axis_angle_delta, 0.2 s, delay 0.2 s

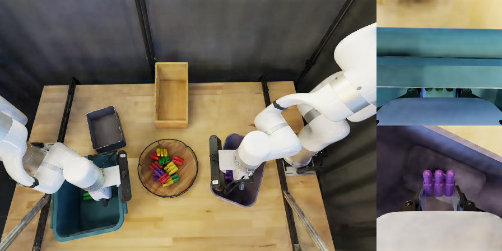R -101 -262 106, -1 2 -100, 100 -2 -1, 43. L -130 221 37, 0 -1 -100, -98 -17 0, 43. Camera -320 -88 991, 43 0 -90, -4 -100 -1

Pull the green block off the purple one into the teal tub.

right position: 0.2 -0.7 -4.9; rotation: -0.97 -0.25 0.00 1.4; gripper: 0.0
left position: 0.0 0.2 -0.4; rotation: 0.99 0.06 -0.09 0.6; gripper: 6.0
